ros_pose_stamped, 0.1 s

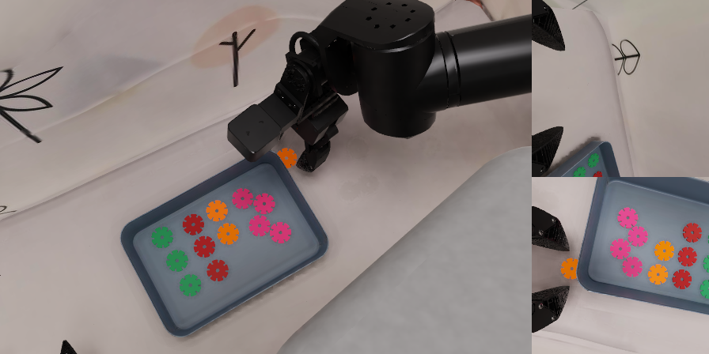R 371 -77 35, -6 19 -98, 95 30 0, 45. L 267 340 97, 78 -22 -58, -28 -96 0, 92. Camera 156 62 880, 22 -10 -97, -43 -90 0
right_pose: {position: {x: 0.3708, y: -0.0767, z: 0.0352}, orientation: {x: -0.590, y: -0.801, z: -0.058, w: 0.078}}
right_gripper: {position: 0.0447}
left_pose: {position: {x: 0.2672, y: 0.3403, z: 0.0971}, orientation: {x: 0.881, y: -0.125, z: 0.452, w: 0.062}}
left_gripper: {position: 0.0924}

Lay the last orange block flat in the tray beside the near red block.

right_pose: {position: {x: 0.3700, y: -0.0753, z: 0.0349}, orientation: {x: -0.589, y: -0.802, z: -0.059, w: 0.080}}
right_gripper: {position: 0.0450}
